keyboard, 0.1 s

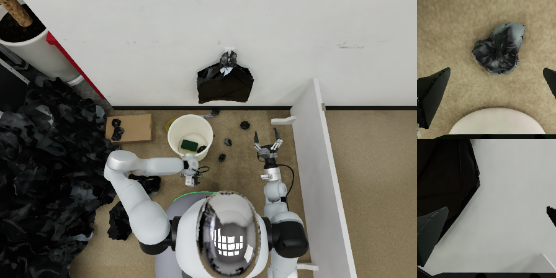R 277 1088 425, -13 -20 97, 79 -61 -2, 100. L -99 1480 262, 1 100 -1, -100 1 4, 96. Camera 1557, 0 95 33, 100 0 0

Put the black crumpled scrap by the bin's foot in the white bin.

L> f3
